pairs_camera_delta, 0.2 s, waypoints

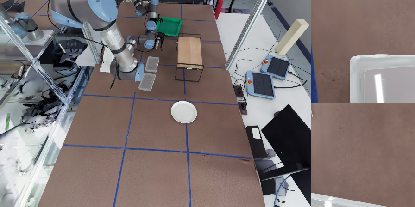R -7 -554 1508, 8 16 98, -17 98 -14, 50. L -36 -675 1588, -8 86 51, -15 49 -86, 49. Camera 991, 1 -56 -83

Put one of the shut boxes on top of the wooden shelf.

R: position x=+4 y=+2 z=-28 rotation rx=+0.5 ry=-0.2 rz=-0.1 grip=-1 | L: position x=+5 y=+9 z=-31 rotation rx=-0.5 ry=+0.3 rz=+0.1 grip=-1
